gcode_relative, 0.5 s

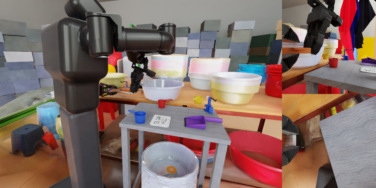R 383 24 99, -5 26 -97, -98 -18 0, 24. L 292 111 107, 71 -70 0, 0 -1 -100, 22. Camera -275 -706 360, 68 68 -28, 71 -71 0

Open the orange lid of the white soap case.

T1 G91 G1 X0.0 Y0.0 Z0.0 A0.0 B0.0 C0.0 S0.0
T2 G91 G1 X16.1 Y-17.3 Z-1.0 A0.0 B0.0 C0.0 S21.2
